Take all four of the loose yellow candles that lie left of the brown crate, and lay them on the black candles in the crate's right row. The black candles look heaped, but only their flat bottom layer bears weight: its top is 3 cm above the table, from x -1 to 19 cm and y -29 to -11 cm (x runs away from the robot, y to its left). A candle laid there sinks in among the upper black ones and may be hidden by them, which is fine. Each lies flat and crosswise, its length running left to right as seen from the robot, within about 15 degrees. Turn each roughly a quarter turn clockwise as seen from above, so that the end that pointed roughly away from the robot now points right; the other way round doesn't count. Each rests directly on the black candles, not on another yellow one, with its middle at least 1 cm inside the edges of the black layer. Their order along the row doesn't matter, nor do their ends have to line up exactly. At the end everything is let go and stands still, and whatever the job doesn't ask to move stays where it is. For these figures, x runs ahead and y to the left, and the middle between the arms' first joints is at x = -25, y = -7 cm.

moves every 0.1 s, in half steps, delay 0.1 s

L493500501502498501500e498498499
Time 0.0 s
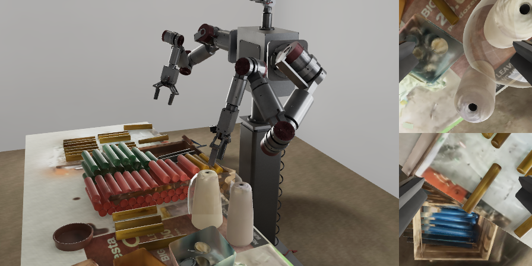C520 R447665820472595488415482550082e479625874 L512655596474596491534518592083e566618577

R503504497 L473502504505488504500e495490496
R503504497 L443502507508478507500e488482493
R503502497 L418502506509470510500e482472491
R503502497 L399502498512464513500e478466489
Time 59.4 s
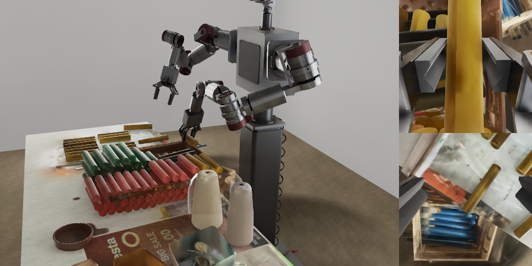C520 R447665820472595488415481550082e479625874 L486685744484583553590489543033e526608637

L504500506
hold
hold
hold
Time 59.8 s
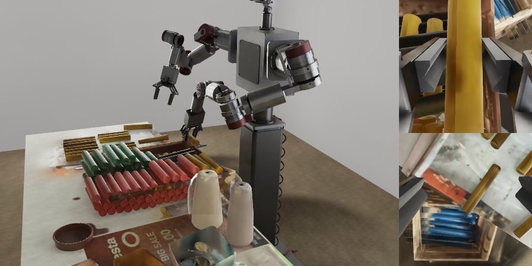C520 R447665820472595488415481550082e479625874 L487686746485583554591490541033e526608639

L500512500
L500524500
L500528500
L502520501
L502520501
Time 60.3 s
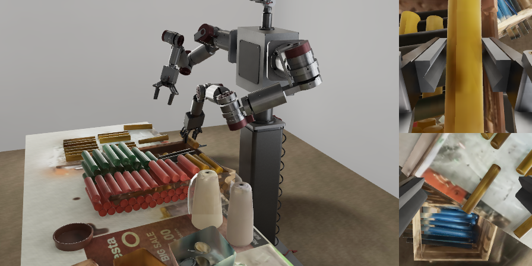C520 R447665820472595488415481550082e479625874 L487690746485583554591490541033e527609640

L502526501
L502530501
L502524501
L504524501e499498504
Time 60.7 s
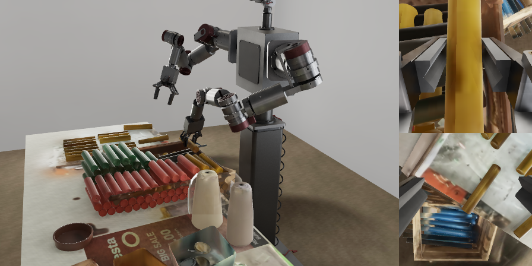C520 R447665820472595488415481550082e479625874 L487695746485583554591490541033e528611641

L502528501e500498504
L501530498
L500524500
L502524501
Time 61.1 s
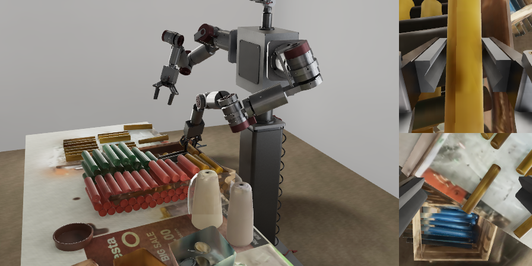C520 R447665820472595488415481550082e479625874 L486700746485583554591490541033e529612642

L502526501
L504528501
L504524501
L504524501
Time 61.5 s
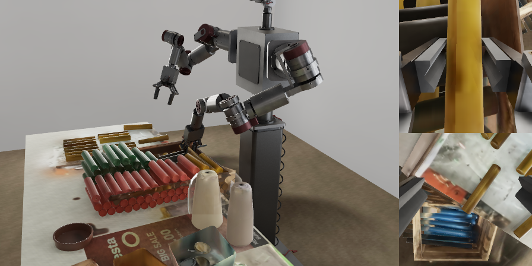C520 R447665820472595488415481550082e479625874 L486705746485583554591490541033e530614644

L502528501
L504518501
L502516501e499496508
L496522500e501498513
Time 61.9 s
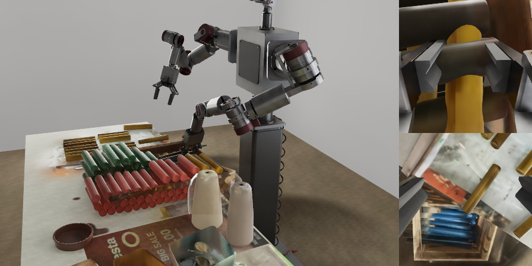C520 R447665820472595488415481550082e479625874 L487710746485583554591490541033e532616646

L488516497
L486506497
L483502495
L483502495
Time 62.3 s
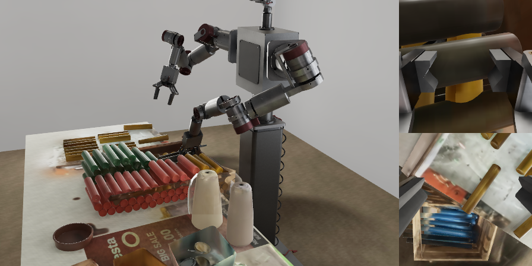C520 R447665820472595488415481550082e479625874 L484713745485583554591490540033e532615648

L493502497500500500514
L500500500500500500509
L500502500500500500506
hold
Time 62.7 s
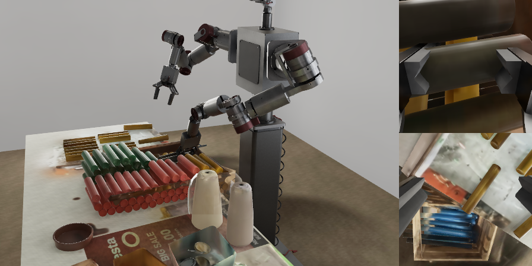C520 R447665820472595488415481550082e479625874 L482713744485583554591490540042e532615649

hold
hold
L500468500
L500434500
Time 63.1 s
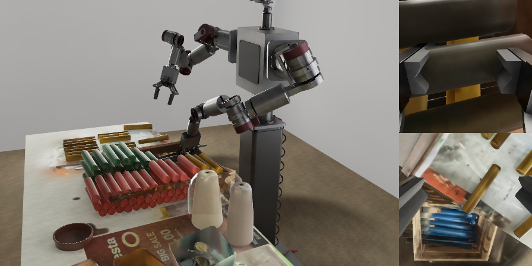C520 R447665820472595488415481550082e479625874 L483712745486583554591489541042e532614648

L490406492
L481394484
L471392471495500507515e461426458
L462396461494500510515e466422461
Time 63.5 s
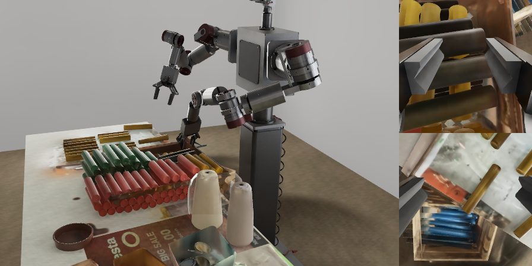C520 R447665820472595488415481550082e479625874 L483693743486583554591489541044e525605640

L455396456494502510523
L457398457494502509515
L459398458493500508522
L459398458493500508514
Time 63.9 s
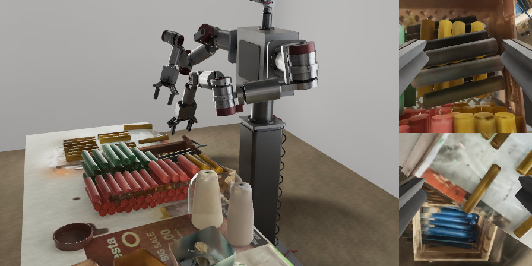C520 R447665820472595488415481550082e479625874 L475672735481585550592497540071e520591633

L475438477498500506509
L491480494
hold
hold
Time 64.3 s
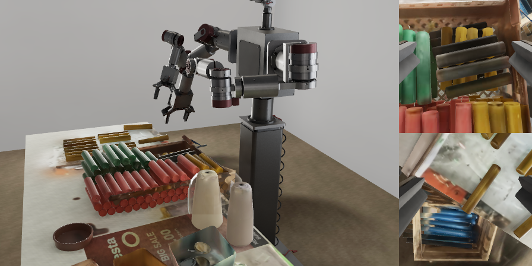C520 R447665820472595488415481550082e479625874 L470661731478585548592501540081e519583630

hold
hold
hold
hold
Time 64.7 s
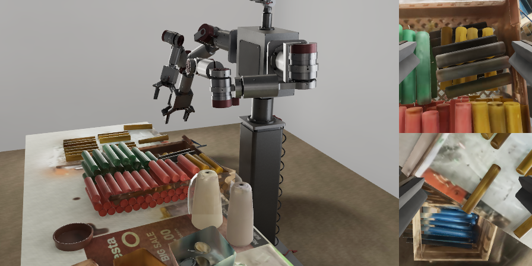C520 R447665820472595488415481550082e479625874 L470661731478585548592501540081e519583630

hold
hold
hold
hold
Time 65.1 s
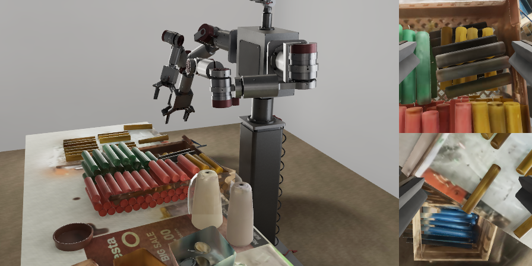C520 R447665820472595488415481550082e479625874 L470661731478585548592501540081e519583630

hold
hold
hold
hold
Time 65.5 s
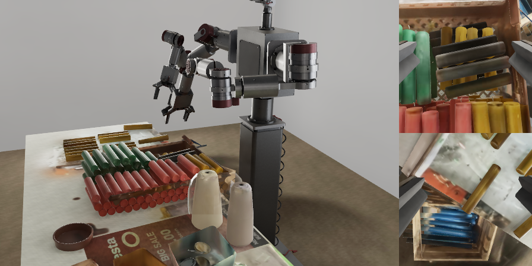C520 R447665820472595488415481550082e479625874 L471661731478585548592501540081e519583630

done
